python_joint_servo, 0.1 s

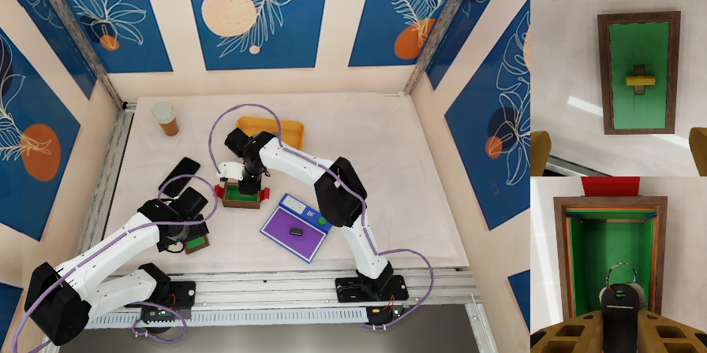R joints 47 126 107 -60 -8 -36, 310 53 73, 3 24 -97, 99 -11 0, 21. L joints -38 58 39 -63 -13 -59, 151 236 81, 22 10 -97, 37 -93 -1, 91. Camera -172 -12 961, 51 0 -86, -2 -100 -2
right.servo_j([0.829, 2.200, 1.874, -1.042, -0.133, -0.634])
right.gripper.move(0.021)
left.servo_j([-0.658, 1.015, 0.677, -1.102, -0.230, -1.026])
left.gripper.move(0.091)

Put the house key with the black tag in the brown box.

right.servo_j([0.837, 2.203, 1.865, -1.025, -0.142, -0.637])
right.gripper.move(0.017)
